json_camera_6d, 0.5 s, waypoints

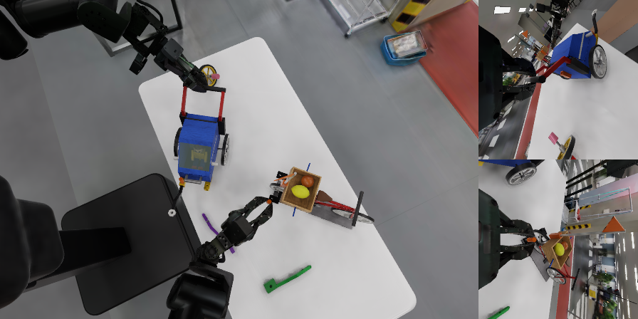R 88 137 746, 68 -40 62, 63 76 -19, 13. L -110 -231 764, 69 56 46, 13 -73 67, 16. Camera 899, 0 -24 -97
{"right": {"position": [0.088, 0.137, 0.746], "rotation": [0.389, -0.517, -0.763, 0.626, 0.756, -0.193], "gripper": 0.013}, "left": {"position": [-0.110, -0.231, 0.764], "rotation": [-0.711, 0.401, 0.578, 0.135, -0.729, 0.671], "gripper": 0.016}}

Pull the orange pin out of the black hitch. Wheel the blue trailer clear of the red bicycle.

{"right": {"position": [0.089, 0.137, 0.746], "rotation": [0.389, -0.516, -0.763, 0.626, 0.756, -0.192], "gripper": 0.000}, "left": {"position": [-0.100, -0.291, 0.779], "rotation": [-0.707, 0.408, 0.578, 0.120, -0.736, 0.666], "gripper": 0.000}}
